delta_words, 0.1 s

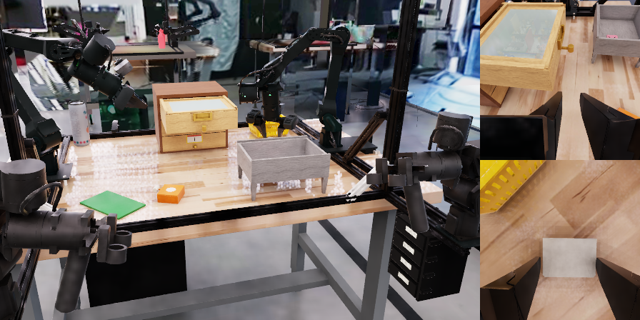R 119 471 1459, 9 97 24, 90 2 -44, 49. L -271 276 1148, 73 59 35, 39 6 -92, 17. Camera 503, 0 36 93, 100 0 0

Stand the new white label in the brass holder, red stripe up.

R left 2 up 23 near 3 ccw 3 tipleft 2 close 6 L right 31 up 17 near 4 tipaway 3 cw 4 tipleft 4 open 1
